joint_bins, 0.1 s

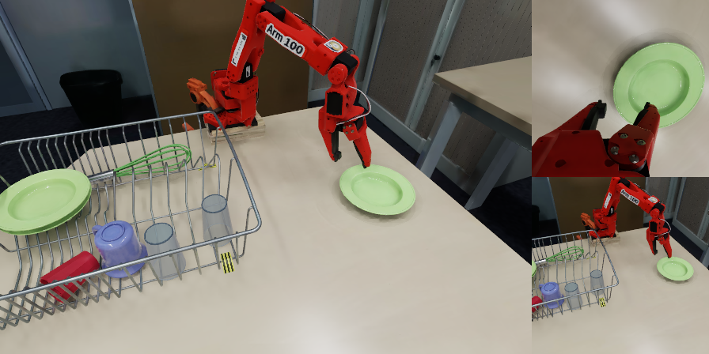R joints -41 20 5 59 2, 194 165 53, 10 8 -99, 76 64 13, 38. Camera 562 -98 382, -72 22 -66, 28 96 1

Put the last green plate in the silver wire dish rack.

128 130 125 129 128 93
